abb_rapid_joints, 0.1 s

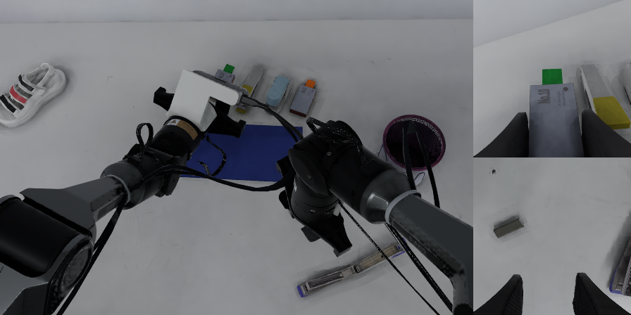R joints 36 106 -75 -1 63 95, 287 -91 77, 2 -1 -100, -86 -50 -1, 29. L joints -29 126 -72 -6 -26 2, 516 36 53, 83 -37 -42, -42 -91 -2, 31. Camera 1 8 868, 44 0 -90, -1 -100 0
T_ROB_R: MoveAbsJ [36.0,106.1,-75.0,-0.9,63.0,95.0], vmax, fine, tool0;
T_ROB_R: g_MoveTo 29.4;
T_ROB_L: MoveAbsJ [-28.6,126.4,-72.2,-5.5,-25.8,1.6], vmax, fine, tool0;
T_ROB_L: g_MoveTo 30.7;

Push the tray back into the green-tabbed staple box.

T_ROB_R: g_MoveTo 30.4;
T_ROB_L: MoveAbsJ [-28.4,129.4,-76.6,-5.2,-24.5,1.3], vmax, fine, tool0;
T_ROB_L: g_MoveTo 24.4;
